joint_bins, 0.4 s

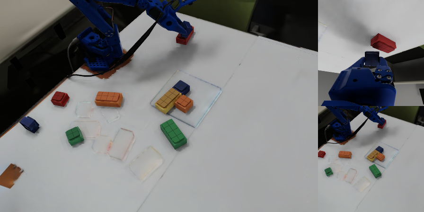R joints -48 -26 52 27 93, 144 171 63, 42 47 -78, -75 66 -1, 30. Camera 515 -321 536, -44 41 -80, 78 62 -11

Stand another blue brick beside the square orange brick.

170 151 81 188 128 0
